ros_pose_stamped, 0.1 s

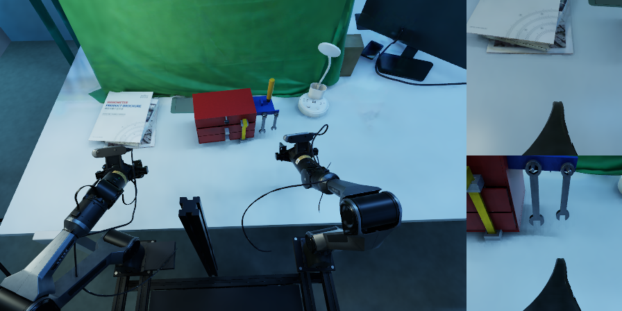R 343 -243 129, 86 11 -50, 13 -99 0, 60. L 233 299 190, 76 9 -65, 12 -99 -1, 60. Camera -199 -25 914, 54 -1 -84, -2 -100 0
right_pose: {position: {x: 0.3431, y: -0.2432, z: 0.1294}, orientation: {x: -0.864, y: -0.056, z: -0.500, w: 0.032}}
right_gripper: {position: 0.0602}
left_pose: {position: {x: 0.2325, y: 0.2987, z: 0.1896}, orientation: {x: -0.906, y: -0.051, z: -0.420, w: 0.027}}
left_gripper: {position: 0.0596}

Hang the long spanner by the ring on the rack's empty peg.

finished: true
